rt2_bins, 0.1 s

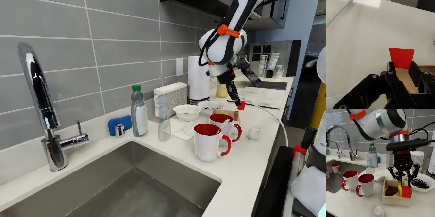R 321 -303 284, -39 -27 -88, -36 92 -13, 29. Camera 94 462 519, 64 -69 -33, -74 -67 -4

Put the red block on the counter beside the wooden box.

0 124 122 126 128 128 114 253
